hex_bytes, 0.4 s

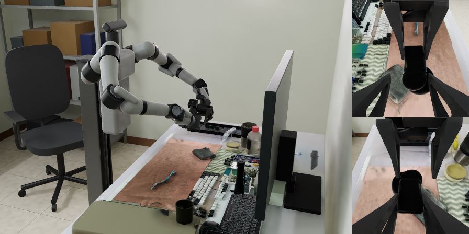R 92 697 1785, 29 56 78, 94 0 -35, 35. L 117 696 1828, -30 56 -77, -93 0 36, 56. Camera 863, 0 34 94, 100 0 0

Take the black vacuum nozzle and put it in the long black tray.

800800800800800800FFF7FA8027F98037F78035C3
